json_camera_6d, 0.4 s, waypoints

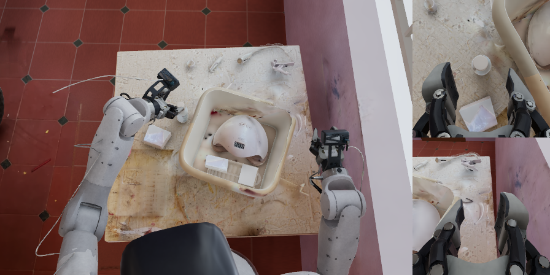R 359 -20 1062, -2 -83 56, 100 -3 0, 41. L -106 -117 1161, 52 -24 82, 71 66 -26, 65. Camera 1206, -1 -36 -93
{"right": {"position": [0.359, -0.020, 1.062], "rotation": [-0.014, -0.564, -0.826, 1.000, -0.027, 0.001], "gripper": 0.041}, "left": {"position": [-0.106, -0.117, 1.161], "rotation": [0.474, -0.716, -0.512, 0.709, 0.655, -0.260], "gripper": 0.065}}

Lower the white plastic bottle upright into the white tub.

{"right": {"position": [0.359, -0.020, 1.062], "rotation": [-0.016, -0.565, -0.825, 1.000, -0.028, 0.000], "gripper": 0.040}, "left": {"position": [-0.092, -0.100, 1.256], "rotation": [0.483, -0.728, -0.487, 0.715, 0.649, -0.261], "gripper": 0.065}}
